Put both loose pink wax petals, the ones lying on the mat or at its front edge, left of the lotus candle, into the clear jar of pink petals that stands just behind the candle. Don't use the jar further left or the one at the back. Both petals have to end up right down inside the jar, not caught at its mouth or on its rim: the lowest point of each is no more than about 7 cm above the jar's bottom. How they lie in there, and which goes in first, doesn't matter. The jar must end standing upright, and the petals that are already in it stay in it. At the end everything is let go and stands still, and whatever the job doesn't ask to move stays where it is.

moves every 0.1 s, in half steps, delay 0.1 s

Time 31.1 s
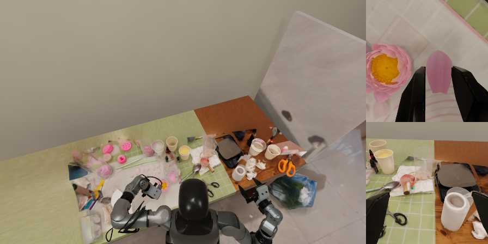C551 R575709324462524589592503539082e578726260 L457750319538591486450508414026e428693283

L517468528507500495500
L516474524507500495500
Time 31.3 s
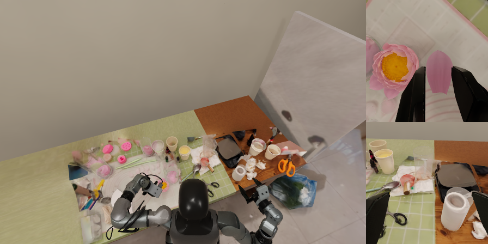C551 R575709324462524589592503539082e578726260 L459748320540591487450510414026e428693284

L514474524508500499500
L515472526508500501500
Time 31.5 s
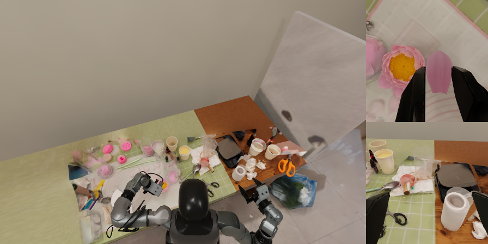C551 R575709324462524589592503539082e578726260 L459747322540591488450511414026e428693284

L517470528510500501500
L517470528510500501500
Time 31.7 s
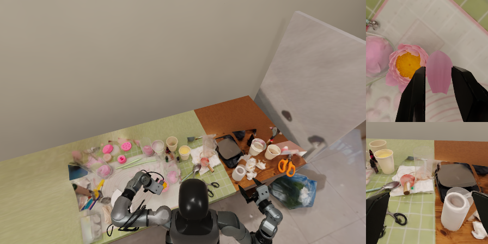C551 R575709324462524589592503539082e578726260 L460745323539591490450512414026e428693285

L517470526510500503500
L519468526510500503500
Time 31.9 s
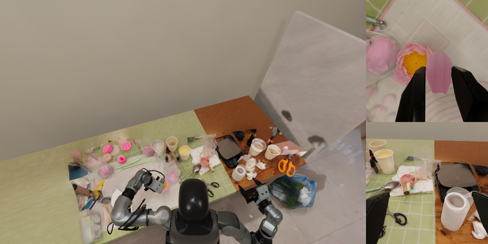C551 R575709324462524589592503539082e578726260 L461743325539592492450513414026e428693286

L517468526510500503500
L514472524510500501500
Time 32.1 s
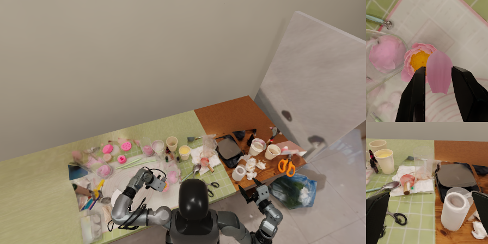C551 R575709324462524589592503539082e578726260 L463740328537593494450514414026e429693287

L514472524510500503500
L516470524512500505500
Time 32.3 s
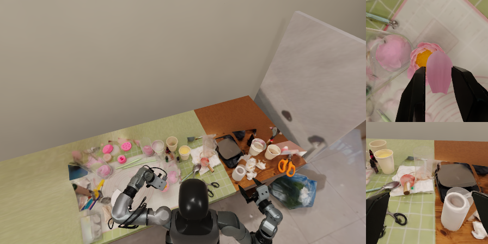C551 R575709324462524589592503539082e578726260 L463739329536593495450515415026e429692288

L517468526514500505500
L515468526514500505500
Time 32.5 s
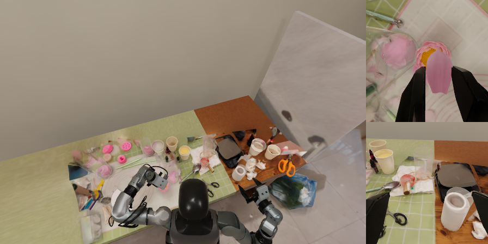C551 R575709324462524589592503539082e578726260 L465737331534594498450517415026e429692289

L515468526513500507500
L515466526513500507500
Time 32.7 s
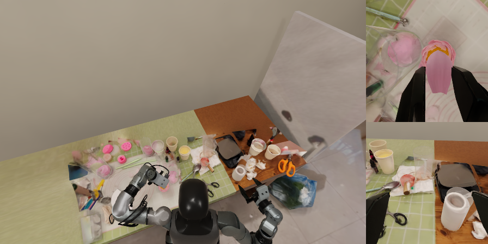C551 R575709324462524589592503539082e578726260 L466735332532595501450518416026e429691290

L515466526513500507500
L510474519510500505500
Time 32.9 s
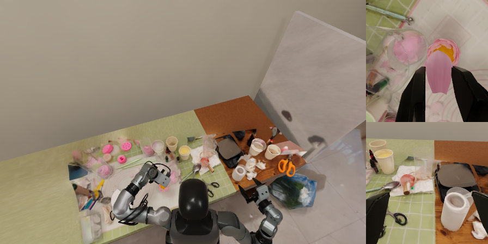C551 R575709324462524589592503539082e578726260 L467732334530595504449519416026e429691292

L510474519510500505500
L510470519512500505500
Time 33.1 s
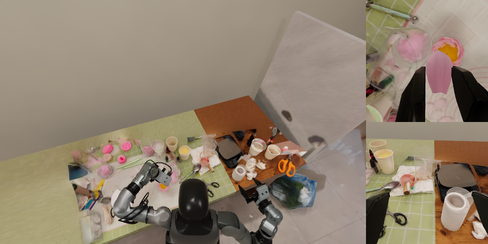C551 R575709324462524589592503539082e578726260 L468731335529596505449520416026e430690293

L514466524514502505500
L512466523512500505500
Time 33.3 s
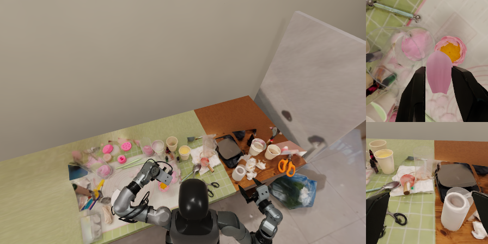C551 R575709324462524589592503539082e578726260 L469729336527596507449521417026e430690294

L508476519510500503500
L503482512508498501500
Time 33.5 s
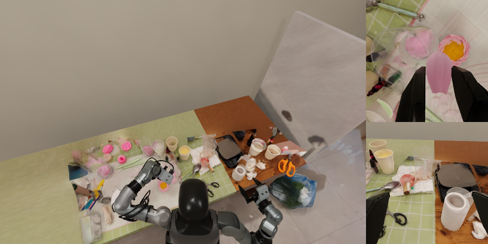C551 R575709324462524589592503539082e578726260 L470727338526596508448521417026e430689295

L501488508
L501488508
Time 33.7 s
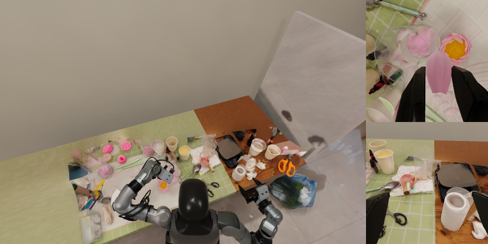C551 R575709324462524589592503539082e578726260 L470727338526596509448521417026e431689296

L501488506
L503488506
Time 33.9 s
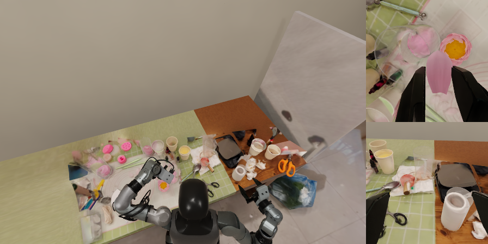C551 R575709324462524589592503539082e578726260 L470727338526596509448521417026e431689296

L501488506
L501490506
L501490506
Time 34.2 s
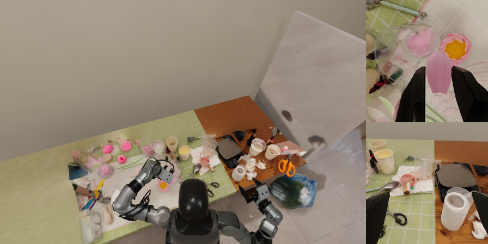C551 R575709324462524589592503539082e578726260 L470727338526596509448521417026e431689296

L503490506
L503490506
L501490506
L501490508
L508490517504502502500
L515490528503502506500
L519492534501500508500
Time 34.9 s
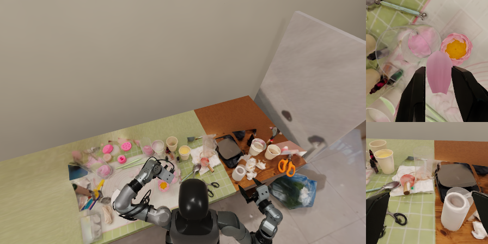C551 R575709324462524589592503539082e578726260 L470727339525597508447521418026e431689297

L515490530501498506500
L513494530501498506500
